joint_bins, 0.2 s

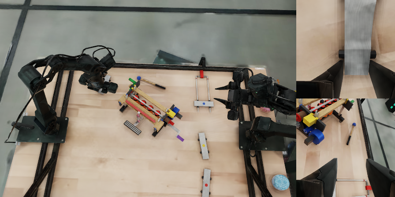R joints -24 34 42 -42 2 -33, 106 -250 246, 36 73 -57, 88 -8 46, 33. L joints 49 104 54 -40 0 -26, 213 266 15, 1 -1 -100, -26 -97 1, 29. Camera -305 29 1070, 42 0 -91, 3 -100 2

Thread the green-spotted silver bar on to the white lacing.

128 128 128 128 128 128 100 128 128 128 128 128 128 0
